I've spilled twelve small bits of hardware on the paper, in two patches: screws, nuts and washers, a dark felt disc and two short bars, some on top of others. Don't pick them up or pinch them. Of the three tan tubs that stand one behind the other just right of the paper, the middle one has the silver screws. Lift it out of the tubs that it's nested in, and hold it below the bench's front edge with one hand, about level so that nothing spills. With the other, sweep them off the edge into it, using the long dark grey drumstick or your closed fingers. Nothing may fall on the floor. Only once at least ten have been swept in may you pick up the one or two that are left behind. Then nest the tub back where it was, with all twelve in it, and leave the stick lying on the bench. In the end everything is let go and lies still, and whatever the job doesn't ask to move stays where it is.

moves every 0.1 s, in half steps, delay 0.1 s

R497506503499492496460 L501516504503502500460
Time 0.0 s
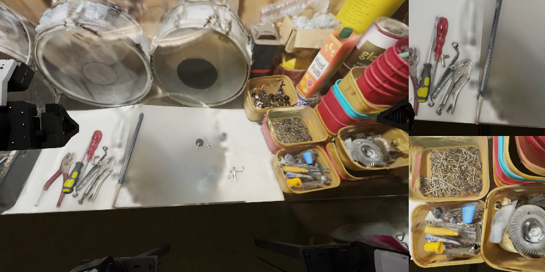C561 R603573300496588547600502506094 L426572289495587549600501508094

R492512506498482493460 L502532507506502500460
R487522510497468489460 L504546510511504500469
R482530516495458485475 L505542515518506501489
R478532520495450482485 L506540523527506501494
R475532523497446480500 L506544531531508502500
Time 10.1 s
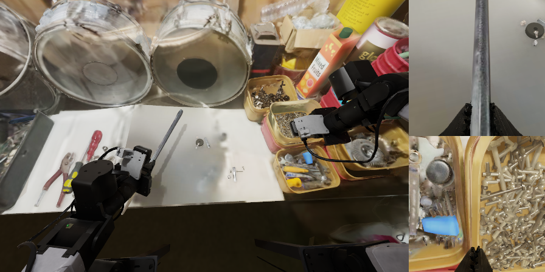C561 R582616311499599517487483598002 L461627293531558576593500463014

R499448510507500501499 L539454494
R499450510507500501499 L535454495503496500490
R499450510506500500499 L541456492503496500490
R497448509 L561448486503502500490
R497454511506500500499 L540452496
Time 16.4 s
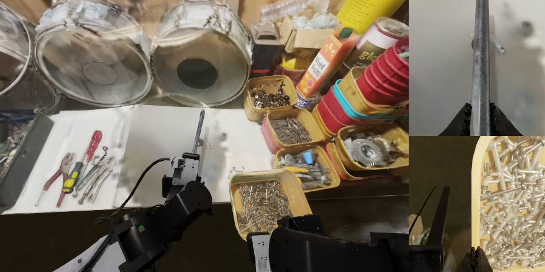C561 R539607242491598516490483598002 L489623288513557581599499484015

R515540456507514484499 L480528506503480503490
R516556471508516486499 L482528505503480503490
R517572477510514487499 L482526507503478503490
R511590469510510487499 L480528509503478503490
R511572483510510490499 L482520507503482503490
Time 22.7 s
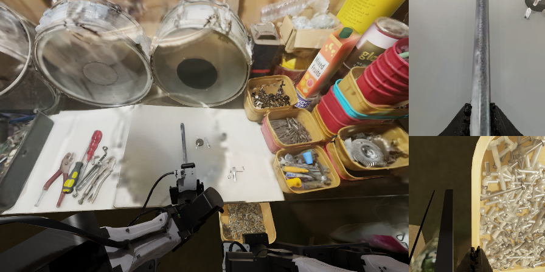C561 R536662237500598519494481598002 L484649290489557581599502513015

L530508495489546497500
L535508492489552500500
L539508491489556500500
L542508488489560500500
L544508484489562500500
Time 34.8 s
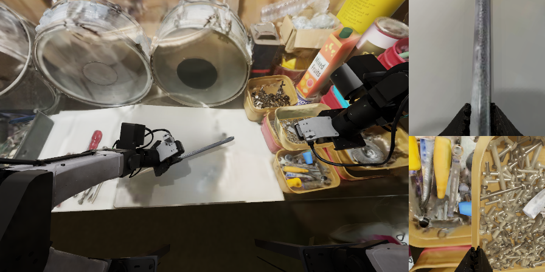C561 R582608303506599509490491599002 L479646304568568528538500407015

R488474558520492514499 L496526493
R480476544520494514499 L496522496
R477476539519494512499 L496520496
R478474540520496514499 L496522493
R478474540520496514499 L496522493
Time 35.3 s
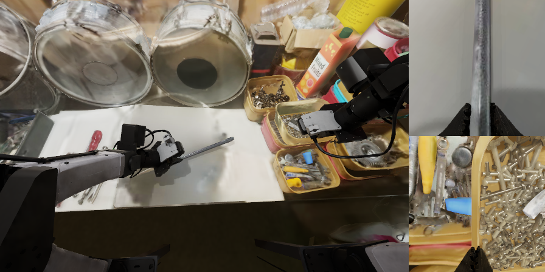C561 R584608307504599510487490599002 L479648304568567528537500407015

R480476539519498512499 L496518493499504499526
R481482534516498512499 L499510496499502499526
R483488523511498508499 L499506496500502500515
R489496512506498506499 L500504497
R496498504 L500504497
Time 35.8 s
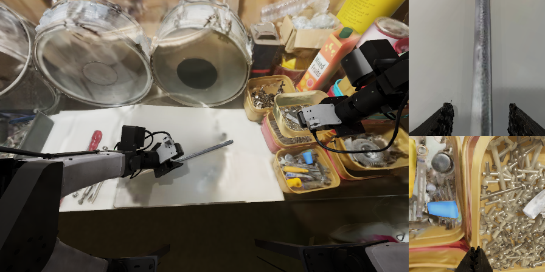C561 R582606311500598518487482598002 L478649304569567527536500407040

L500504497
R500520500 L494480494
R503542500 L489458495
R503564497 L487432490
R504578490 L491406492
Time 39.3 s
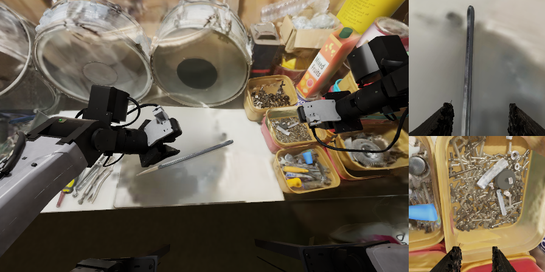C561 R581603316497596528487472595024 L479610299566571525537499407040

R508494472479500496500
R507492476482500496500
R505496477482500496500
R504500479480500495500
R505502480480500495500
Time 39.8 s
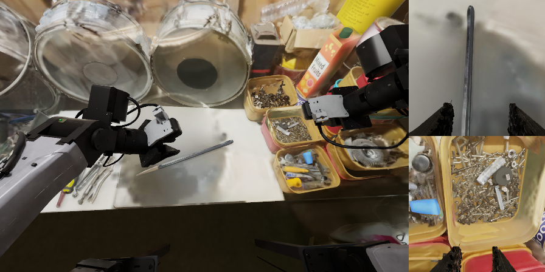C561 R581598315497596528487472595024 L479610299566571525537499407040

R505508480480500495500
R507514479480502495500
R507516479480500495500
R507516481482500496500
R507516484482500496500
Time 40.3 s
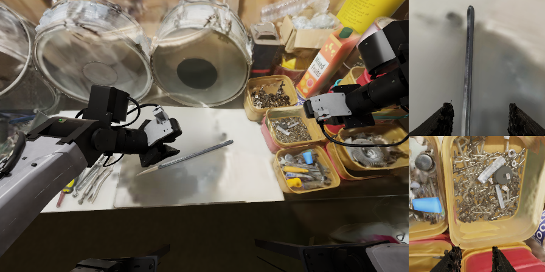C561 R581597314497596527487473595024 L479610299566571525537499407040

R505514483482500496500
R505514483484500496500
R505510483489500497500
R504504487493500499500
R503500494
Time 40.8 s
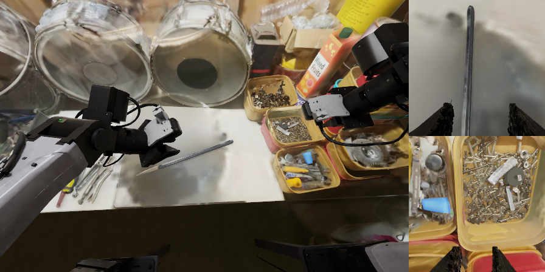C561 R581599313498598520486479597024 L479610299566571525537499407040

hold
hold
hold
hold
hold
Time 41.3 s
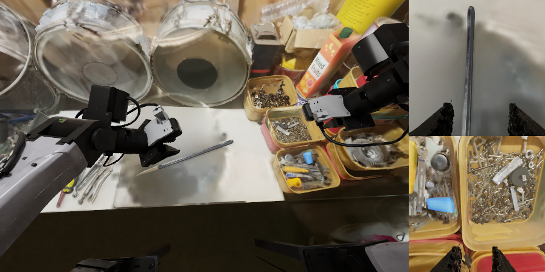C561 R581599312498598519486481597024 L479610299566570526537499407040

hold
hold
hold
hold
hold
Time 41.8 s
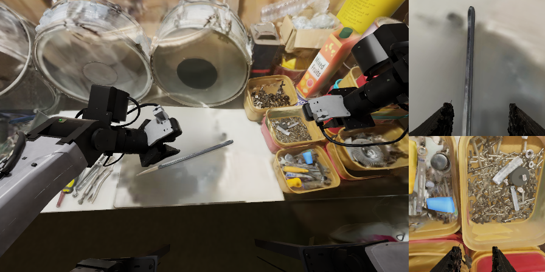C561 R581599312498598519486481597024 L479610299566570526537499407040

hold
hold
hold
hold
hold
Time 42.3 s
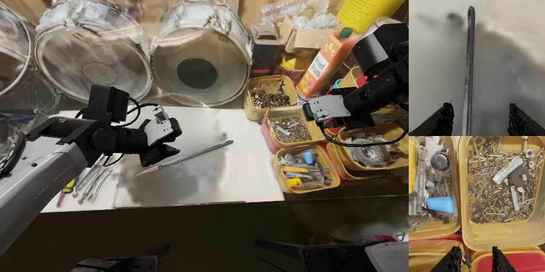C561 R581599312498598519486481597024 L479610299566570526537499407040

done
